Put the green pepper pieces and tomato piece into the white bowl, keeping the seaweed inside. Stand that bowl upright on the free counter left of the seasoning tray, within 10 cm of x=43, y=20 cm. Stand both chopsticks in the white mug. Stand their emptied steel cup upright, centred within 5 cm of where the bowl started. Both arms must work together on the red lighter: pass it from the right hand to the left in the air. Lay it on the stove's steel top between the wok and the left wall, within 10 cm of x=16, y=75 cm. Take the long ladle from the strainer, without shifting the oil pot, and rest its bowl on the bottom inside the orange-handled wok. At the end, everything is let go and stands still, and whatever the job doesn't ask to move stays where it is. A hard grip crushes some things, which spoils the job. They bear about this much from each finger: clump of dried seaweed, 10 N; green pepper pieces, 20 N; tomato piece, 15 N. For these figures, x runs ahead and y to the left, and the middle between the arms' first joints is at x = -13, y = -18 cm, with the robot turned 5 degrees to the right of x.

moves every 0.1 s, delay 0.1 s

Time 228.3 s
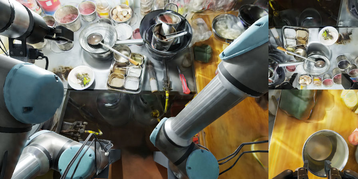C568 R639699369510599503598490520036 L437597336501589546400499504087

R482505504499497499500
R491503502
R496502500
R498502500
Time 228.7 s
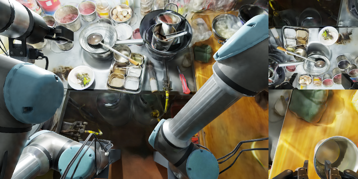C568 R635700370511599502597489522036 L437597336501589546400499504087

hold
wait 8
R502512500
R504524500
R505533501
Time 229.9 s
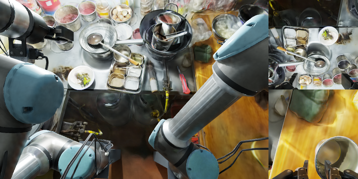C568 R634702370511599502597489522036 L437597336501589546400499504087

R504539500
R503531500
R502522500
R501513500
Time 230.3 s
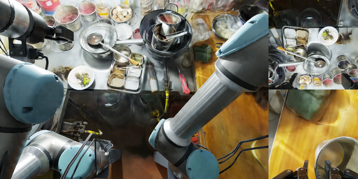C568 R636710370511599502597489522036 L437597336501589546400499504087

R500506500
R500503500
hold
hold
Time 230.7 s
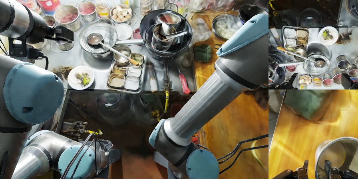C568 R636712370511599502597489522036 L437597336501589546400499504087

hold
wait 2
R500499500500500500464
R500499500500500500464
R500499500500500500464
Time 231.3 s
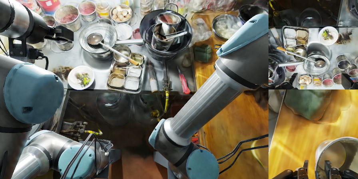C568 R636712370511599502597489522036 L437597336501589546400499504087

hold
R500499500500500500475
R500499500500500500491
hold
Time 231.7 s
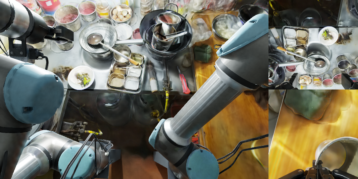C568 R636712370511599502597489522004 L437597336501589546400499504087

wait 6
R500489500
R500477500
R501456491
R503438483500502500497
R506442457500505500497
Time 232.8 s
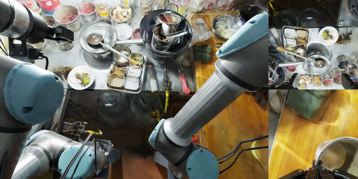C568 R636707370511599502597489522004 L437597336501589546400499504087

R507453432500508500497
R508471411500511500497
R509485398500512500497
R510494392500513500497
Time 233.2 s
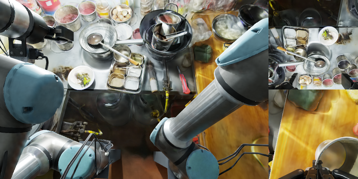C568 R638694353511599501598489515004 L437597336501589546400499504087

R510499389500514500497
R510501387500514500497
R510502387500514500497
R510502386500514500497
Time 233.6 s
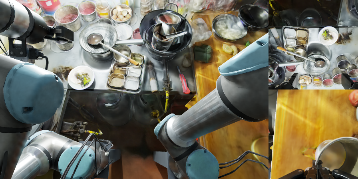C568 R641693329511599500599489506004 L437597336501589546400499504087

R510502386500514500497
R510502386500514500497
R510502387500514500497
R509507390500514501497
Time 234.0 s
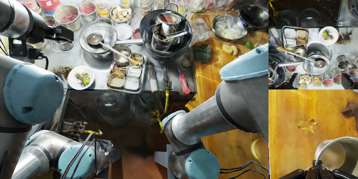C568 R644694302511599499599489494004 L437597336501589546400499504087

R509511393500513501497
R506527414500511500497
R504541434500508500497
R502545458500505500497
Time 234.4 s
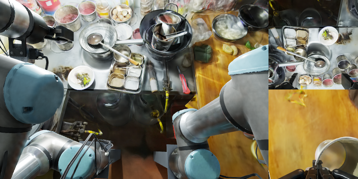C568 R646696277511599498598489483004 L437597336501589546400499504087

R500546476500503500497
R499538488
R499530494
R499520498
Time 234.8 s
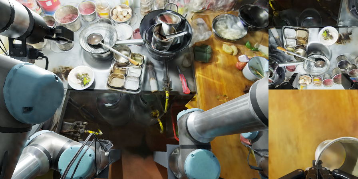C568 R647707269511599498597489480004 L437597336501589546400499504087

R499512499
R499507500500500501526
R499504500500500501526
R499502500500500501526
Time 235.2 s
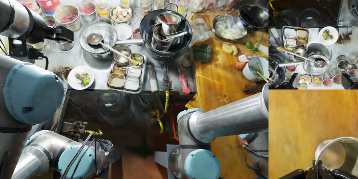C568 R647710269511599498597489480004 L437597336501589546400499504087

R499501500500500500526
R500501500500500500516
hold
hold
